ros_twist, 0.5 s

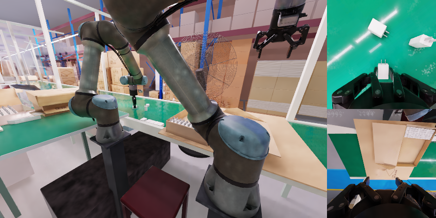R 369 -370 422, 47 -1 -88, 0 100 -1, 87. L 464 589 19, 0 0 -100, -61 -79 0, 42. Camera -347 -287 380, 79 52 -32, 55 -84 -1

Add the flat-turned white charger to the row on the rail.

right_twist: {linear: {x: 0.000, y: 0.000, z: 0.000}, angular: {x: 0.00, y: 0.00, z: 0.00}}
right_gripper: {position: 0.088}
left_twist: {linear: {x: -0.010, y: -0.014, z: 0.065}, angular: {x: 0.00, y: 0.00, z: 0.12}}
left_gripper: {position: 0.000}
